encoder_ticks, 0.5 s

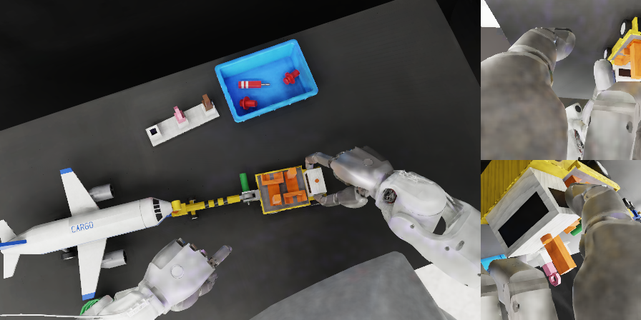R joints -6 -41 70 111 -129 10 -9, 339 -142 58, 7 50 -86, -99 14 0, 50, tips -48 -70 198, -45 -131 198, -19 -80 96, 0 -82 92, 20 -87 81. L joints 87 -75 -34 125 -130 -14 2, 253 108 136, -1 -34 -94, 71 -67 23, 26, tips -43 83 195, -40 115 196, -17 78 100, 1 80 93, 21 83 84. Camera 256 60 998, 19 -7 -98, -35 -94 0
1980,1577,2844,3309,585,2161,1951,50,-48,-70,198,-45,-131,198,-19,-80,96,0,-82,92,20,-87,81,3041,1192,1660,3467,568,1894,2071,26,-43,83,195,-40,115,196,-17,78,100,1,80,93,21,83,84

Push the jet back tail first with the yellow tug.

2004,1570,2807,3308,592,2152,1923,43,-48,-69,199,-45,-131,198,-19,-80,96,0,-82,92,20,-88,81,3041,1192,1660,3467,568,1894,2071,29,-42,84,195,-40,115,196,-17,78,100,1,80,93,21,83,84
